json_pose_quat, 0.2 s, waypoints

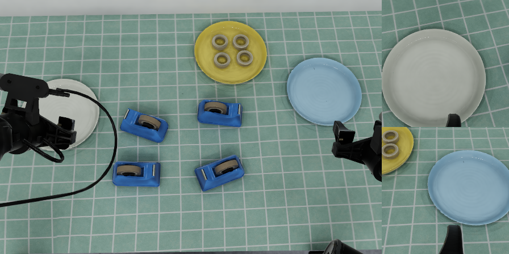R 246 -343 184, 78 -1 -63, -1 -100 0, 72. L 268 234 188, 52 -12 -85, -23 -97 0, 69. Camera -1 0 858, 35 -3 -93, -3 -100 3
{"right": {"position": [0.246, -0.343, 0.184], "rotation": [0.003, 0.903, -0.005, 0.429], "gripper": 0.072}, "left": {"position": [0.268, 0.234, 0.188], "rotation": [0.031, 0.955, -0.110, 0.275], "gripper": 0.069}}

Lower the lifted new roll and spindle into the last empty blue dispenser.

{"left": {"position": [0.275, 0.237, 0.204], "rotation": [0.028, 0.949, -0.093, 0.300], "gripper": 0.070}}
